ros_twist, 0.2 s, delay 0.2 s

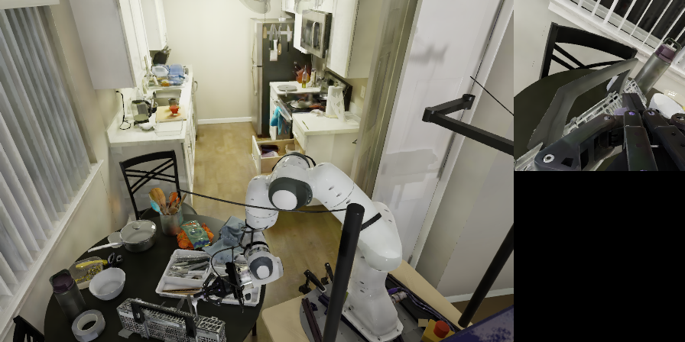R 275 547 275, 14 97 -21, 90 -3 44, 2. Camera -521 617 1291, 80 -32 -51, -37 -93 0

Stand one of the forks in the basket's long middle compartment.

twist: {linear: {x: -0.001, y: -0.001, z: -0.032}, angular: {x: 0.00, y: -0.02, z: 0.02}}
gripper: {position: 0.000}
